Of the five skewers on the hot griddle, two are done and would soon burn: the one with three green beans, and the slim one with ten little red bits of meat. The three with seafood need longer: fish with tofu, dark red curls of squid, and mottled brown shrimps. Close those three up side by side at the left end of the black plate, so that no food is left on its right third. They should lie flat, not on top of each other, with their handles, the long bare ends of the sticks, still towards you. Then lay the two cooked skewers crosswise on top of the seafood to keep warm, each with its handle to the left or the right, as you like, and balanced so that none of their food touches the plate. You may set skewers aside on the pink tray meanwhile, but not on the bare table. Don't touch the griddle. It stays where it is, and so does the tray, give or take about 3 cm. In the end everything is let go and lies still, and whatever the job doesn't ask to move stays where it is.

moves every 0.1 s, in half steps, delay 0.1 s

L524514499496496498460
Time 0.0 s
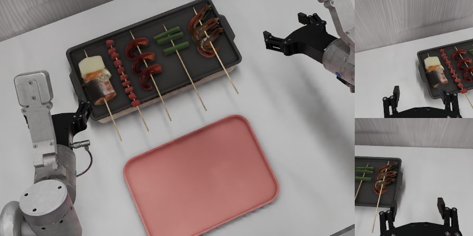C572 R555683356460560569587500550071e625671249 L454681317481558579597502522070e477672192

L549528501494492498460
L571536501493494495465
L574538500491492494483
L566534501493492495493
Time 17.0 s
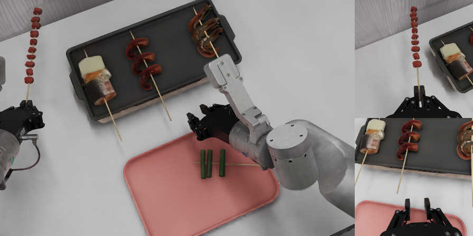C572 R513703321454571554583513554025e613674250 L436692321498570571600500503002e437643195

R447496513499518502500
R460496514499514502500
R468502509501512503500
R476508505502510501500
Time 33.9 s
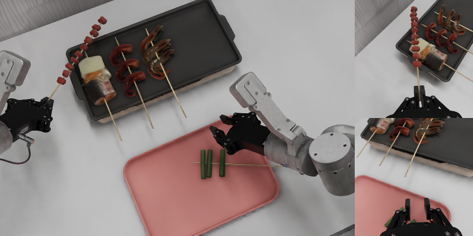C572 R528704313442568544564506577024e645656265 L445695324533570563589500454002e432637205

R563504478509472495500 L516504509500530500498
R560508485507478492500 L511504509500524500498
R557508482505478493500 L511502511503524499498
R562504475506472496500 L515506506501530498498
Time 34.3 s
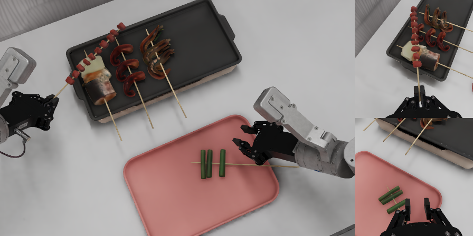C572 R538705307435568535549503587024e657642268 L448696324545570556578500437002e433636212

R556506484507478494500 L512504507500522500498
R559510483507478492500e531426508 L511504509502522501498
R559508476509472495500 L516508509500530500498
R554512483507480494500 L511506509500524500498
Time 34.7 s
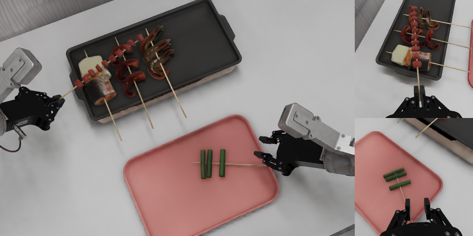C572 R548707301431568525531498595024e664627270 L451698325555570545564499423002e434637220

R554522485505480493500 L511502511503524499498
R551526480506474496500 L511508505500526500498
R551530482505478493500 L511506509500522500498
R535534488502484494500 L511510509500518500498
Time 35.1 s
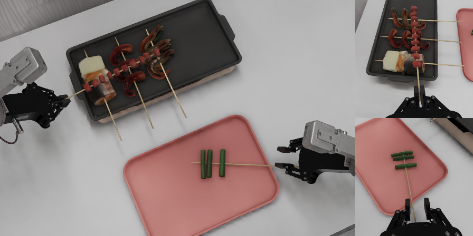C572 R558711298430569517516493598024e666617272 L453699326562570536550500413002e436636229

R519534495502486496500 L510514508500514500498e508486538
R512530498503490499500 L510514506500512500498e506484533
R506520502502492501500 L505512504499508502498
R504516500 L507508503500506500498
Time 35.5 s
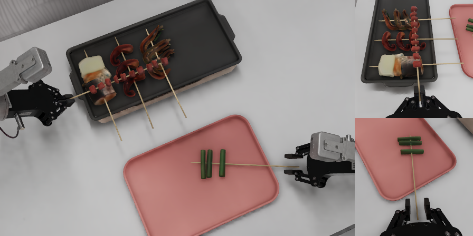C572 R561717296430570511507492599024e666617272 L454702327565570530543500410002e438635236

R501508503 L506510502
L503512503
L504514502e502490512
L502516501e500488511
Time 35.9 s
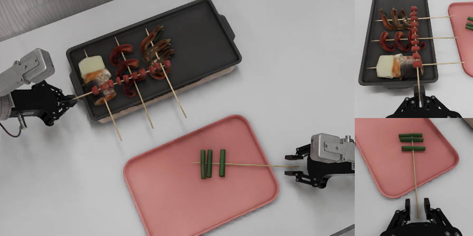C572 R561718296430570511507492599024e666618271 L456704327566569530542500409002e440635238

L496516498
L499508502500500500514
L503500503500502500512
L502500501500502500510
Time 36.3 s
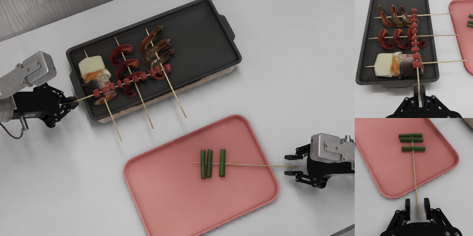C572 R561718296430570511507492599024e666618271 L455706327566569529541499409011e440634239

hold
hold
hold
hold
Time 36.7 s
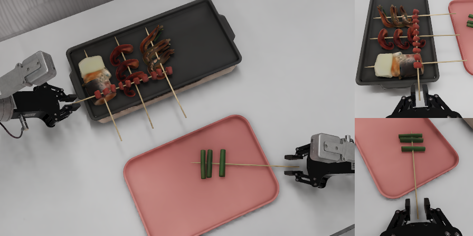C572 R561718297430570511507492599024e666619271 L455706327566569529541500409013e439633239

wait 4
R501514503501498498500 L500476500
R503528503 L500454500
R501528503 L495434496502498501540
R499522502 L494426493502498501540
R499514502 L494436493502500501540
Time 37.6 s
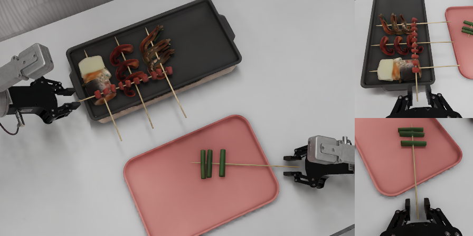C572 R562723297430571510506491599024e666622270 L455695326565570529541500409042e436629235

R499508502499500502476 L496442490502500501528e477462478
R500502500500500500476 L494448487500498500517e476460475
R500500500500500500486 L489464485499500502508
L496482494
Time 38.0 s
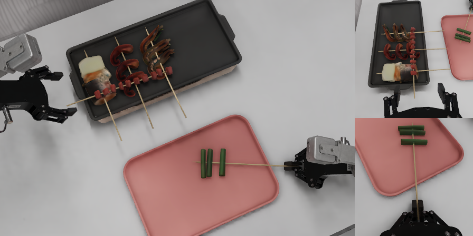C572 R561724297430570510506491599002e665624270 L454685324565570529541500409069e432624231

L499496497
hold
hold
R500486500
R500476500
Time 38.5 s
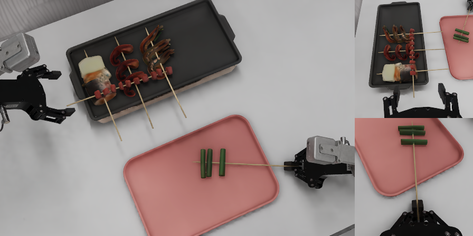C572 R561723297429570510506492599002e665623270 L454685324566570529540500409070e431623230

R501474503
R502478505 Le496484500
R501480509 Le495480502
R501482509 L496498500
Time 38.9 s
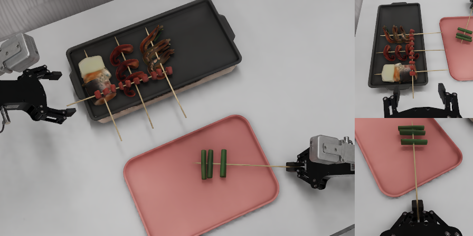C572 R562719296430570509506492600002e666619271 L454685323565570529541500409070e431622230

R499482508
R499482508
R499480508
R501486509
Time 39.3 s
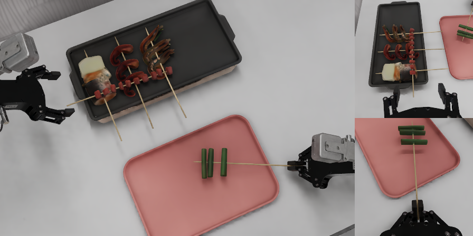C572 R562716296430570509506492600002e666617272 L454685323566570529541500409070e431621230

R501494509 Le497486501
R499496508 Le497488501
R497496507 L496502498
R499496508
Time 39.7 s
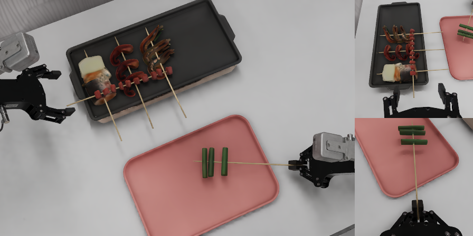C572 R562716296430571509505492600002e666616272 L454685324565570529541500409070e430619231

R499496508
R498498506
hold
hold
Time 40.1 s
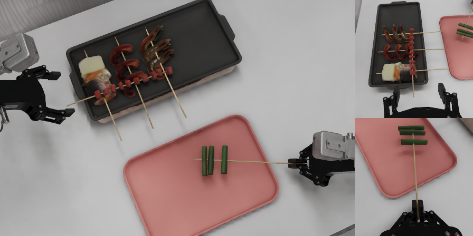C572 R562716297430570510506492599002e666616272 L454685323566570529541500409070e430619231

hold
R490474515502496501498
R480450529502494501498
R460436555504488502498
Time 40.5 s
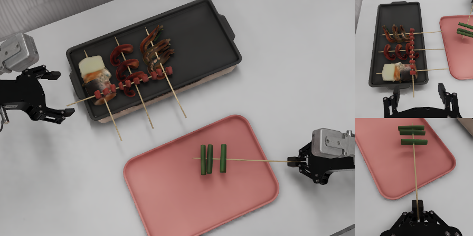C572 R560711299429570509504492600002e666617273 L454685323566570529541500409070e430619231

R450436570504486502498
R444446579505488504498
R447464571505490504498
R450472566505492504498
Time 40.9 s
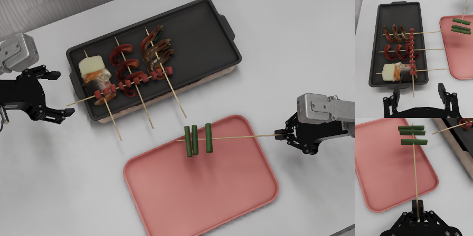C572 R551703311429571502494491599002e663623275 L454685323566570529541500409070e430619231

R450476566503492503498
R450480566503490503498
R448484563502490505498
R450492560501490503498
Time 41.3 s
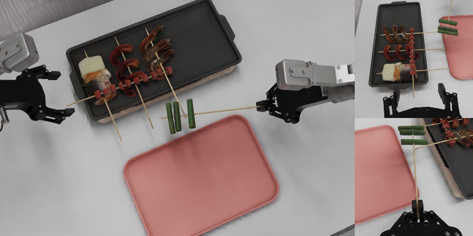C572 R542699324428569499488489599002e655635281 L454685323566570529541500409070e430619231

R451496558501490503498
R449496557501490503498
R449498557501488503498
R449498557501488503498
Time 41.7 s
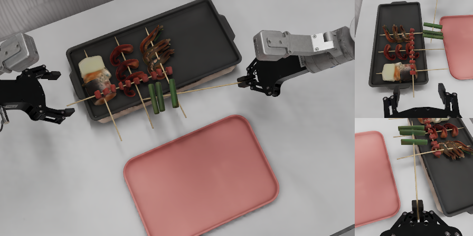C572 R534699336427568494481488597002e643642289 L454685323566570529541500409070e430619231

R449498557502488501498
R450498555502488501498
R449496557502488501498
R449498557500490500498
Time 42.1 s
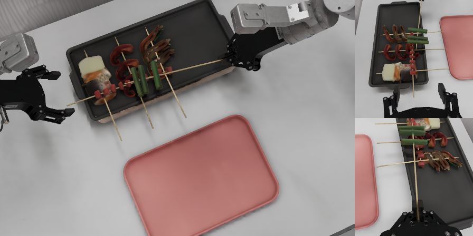C572 R525699348427568490474487596002e629645298 L454685323566570529541500409070e430619231

R450500555500490500498
R454502550502488501498
R460502544502490501498
R472502527500494500498
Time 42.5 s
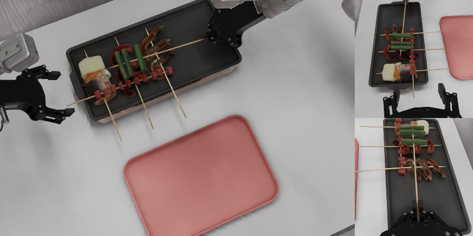C572 R516699359427567485468486594002e615643305 L454685323566570529541500409070e430619231

R480512518
R486522514501496498498
R487522510
R488518508
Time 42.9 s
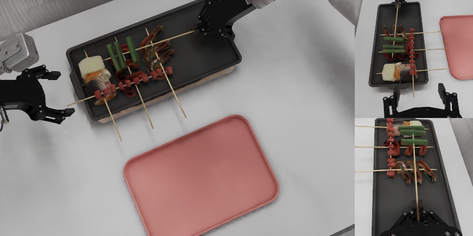C572 R513701363427567485467486593002e607641308 L454685323566570529541500409070e430619231

R491516505501496498498e476482512
R496512500e487482512
R501512503
R502514501
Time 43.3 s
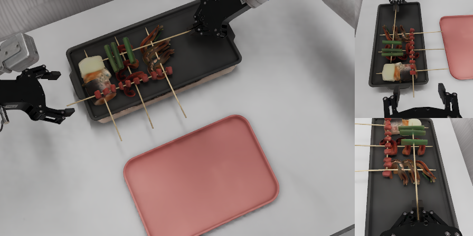C572 R512703364428567484466486593002e603640310 L454685323566570529541500409070e430619231

R502518496
R502518496
R502514496499498497514
R502512496499498497513
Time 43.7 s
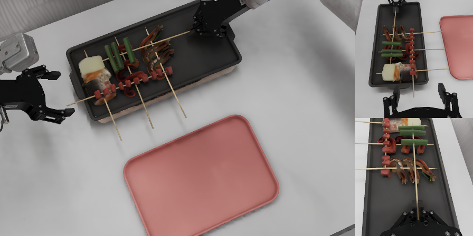C572 R512705365427567484466486593004e602640310 L454685323566570529541500409070e430619231

R502506496501498498510
R502506494
R502506494
R505508498
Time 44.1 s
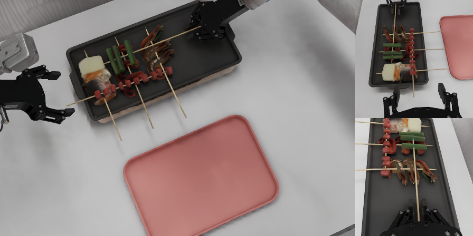C572 R511705364428567484466486593014e601640310 L454685323566570529541500409070e430619231

R503504499
hold
hold
hold
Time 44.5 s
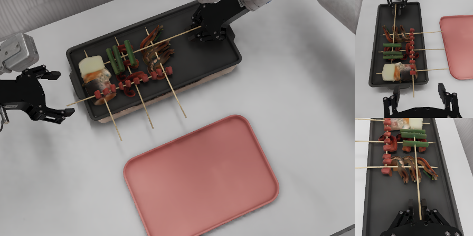C572 R512706364428568483465486593014e603640310 L454685323566570529541500409070e430619231

hold
R502476496
R503454493
R511428489499500502540
R516410487499500502540
R520414487501502503540
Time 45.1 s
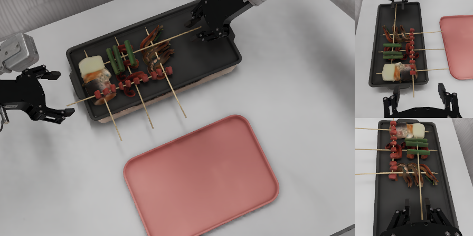C572 R513694361429568482464487593044e609638310 L454685323566570529541500409070e430619231

R522426487501502503526
R515460495501502503515e533480503
R506484502501500503506e514484503
R503500503
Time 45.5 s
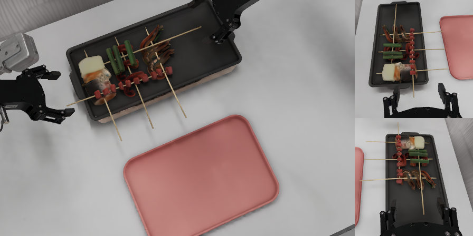C572 R516685359428567483465486593070e617635310 L454685323566570529541500409070e430619231

hold
hold
hold
hold
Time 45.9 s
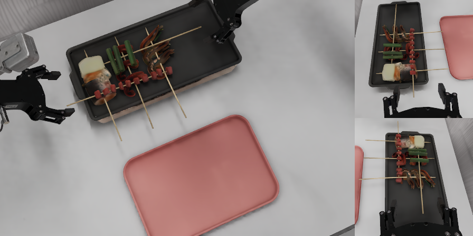C572 R516685359428567483465486593070e617634310 L454685323566570529541500409070e430619231

hold
hold
hold
hold
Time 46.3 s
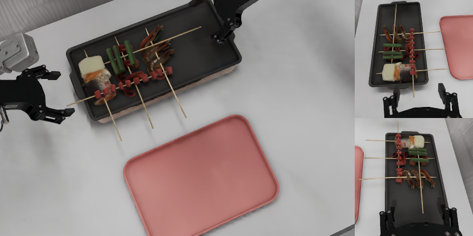C572 R516685359428567483465486593070e617634310 L454685323566570529541500409070e430619231

hold
hold
hold
hold
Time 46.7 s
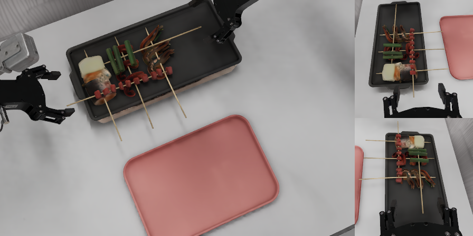C572 R516685359428567483465486593070e617634310 L454685323566570529541500409070e430619231

hold
hold
hold
hold
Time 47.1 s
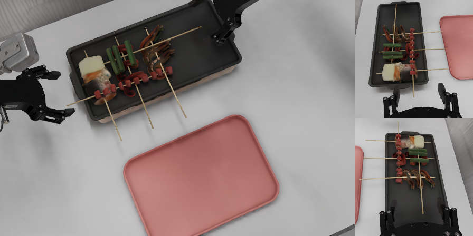C572 R516685359428567483465486593070e617634310 L454685323566570529541500409070e430619231

done
